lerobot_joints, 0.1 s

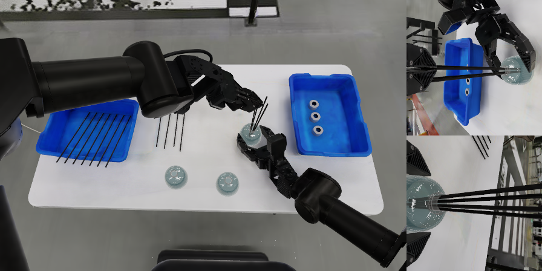R joints -23 -46 61 -95 -51 -2 -21, 524 -131 21, 84 35 -41, 38 -92 0, 80. L joints 65 159 54 -90 -87 -10 22, 502 -119 254, 9 -76 -65, 99 10 2, 3. Camera 151 -1 856, 39 4 -92, 3 -100 -3
{"right_j1.pos": -23.0, "right_j2.pos": -45.9, "right_j3.pos": 61.4, "right_j4.pos": -94.6, "right_j5.pos": -51.0, "right_j6.pos": -1.5, "right_j7.pos": -21.0, "right_grip.pos": 78, "left_j1.pos": 64.8, "left_j2.pos": 158.8, "left_j3.pos": 54.4, "left_j4.pos": -89.9, "left_j5.pos": -86.7, "left_j6.pos": -10.4, "left_j7.pos": 22.4, "left_grip.pos": 3}

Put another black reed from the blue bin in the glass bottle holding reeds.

{"right_j1.pos": -23.0, "right_j2.pos": -45.9, "right_j3.pos": 61.4, "right_j4.pos": -94.6, "right_j5.pos": -51.0, "right_j6.pos": -1.5, "right_j7.pos": -21.0, "right_grip.pos": 58, "left_j1.pos": 64.7, "left_j2.pos": 158.6, "left_j3.pos": 54.3, "left_j4.pos": -90.3, "left_j5.pos": -86.8, "left_j6.pos": -10.3, "left_j7.pos": 22.3, "left_grip.pos": 15}
